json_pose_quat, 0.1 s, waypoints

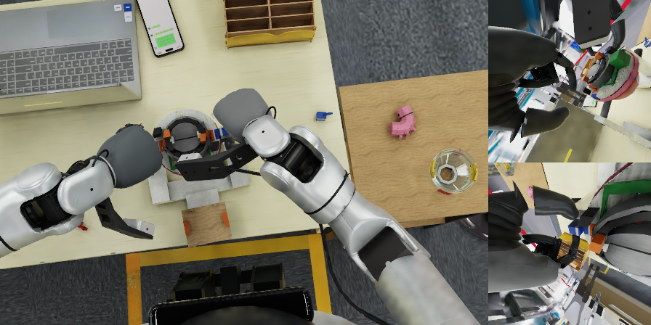R 413 -43 198, 9 8 -99, 99 14 10, 26, tips 67 95 116, 65 120 142, 46 91 76, 21 106 83, 1 113 79. L 370 122 252, 51 18 -84, -36 93 -2, 29, tips 59 -108 101, 56 -136 124, 32 -104 59, 13 -114 66, -8 -116 61. Camera 140 -43 1233, 20 -2 -98, -12 -99 0
{"right": {"position": [0.413, -0.043, 0.198], "rotation": [0.007, 0.653, 0.755, 0.058], "gripper": 0.026, "thumb": [0.067, 0.095, 0.116], "index": [0.065, 0.120, 0.142], "middle": [0.046, 0.091, 0.076], "ring": [0.021, 0.106, 0.083], "little": [0.001, 0.113, 0.079]}, "left": {"position": [0.370, 0.122, 0.252], "rotation": [0.280, -0.180, 0.942, 0.040], "gripper": 0.029, "thumb": [0.059, -0.108, 0.101], "index": [0.056, -0.136, 0.124], "middle": [0.032, -0.104, 0.059], "ring": [0.013, -0.114, 0.066], "little": [-0.008, -0.116, 0.061]}}

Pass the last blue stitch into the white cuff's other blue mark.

{"right": {"position": [0.413, -0.045, 0.200], "rotation": [0.008, 0.654, 0.754, 0.058], "gripper": 0.029}, "left": {"position": [0.369, 0.122, 0.252], "rotation": [0.280, -0.179, 0.942, 0.041], "gripper": 0.031, "index": [0.056, -0.135, 0.124]}}
